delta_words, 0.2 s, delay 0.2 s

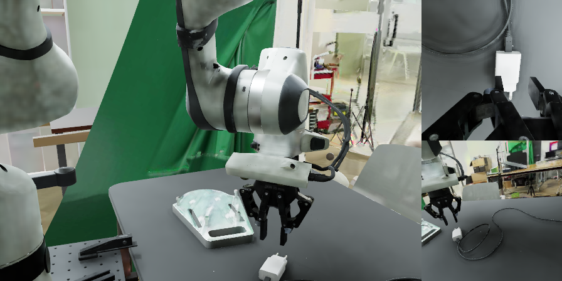R 120 369 636, 0 100 0, -89 0 46, 36. Camera 457, 0 27 96, 100 0 0

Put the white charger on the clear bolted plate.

R right 3 down 21 away 1 tipaway 0 open 30
